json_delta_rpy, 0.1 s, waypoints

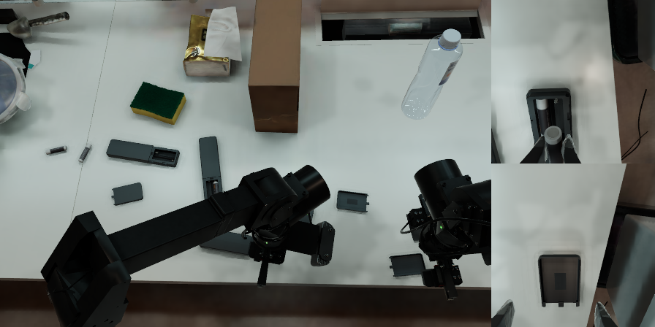R 205 -248 58, -2 0 -100, -99 -11 2, 55. L 218 16 58, -1 2 -100, -98 20 1, 9. Camera -1 4 864, 43 7 -90, 3 -100 -6

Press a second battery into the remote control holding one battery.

{"right": {"position": {"x": 0.4, "y": -0.1, "z": -0.1}, "rotation": {"roll": 0.3, "pitch": 0.2, "yaw": -0.3}}, "left": {"position": {"x": 2.1, "y": -1.9, "z": -8.0}, "rotation": {"roll": -0.1, "pitch": -0.2, "yaw": 2.3}, "grip": 0.00}}
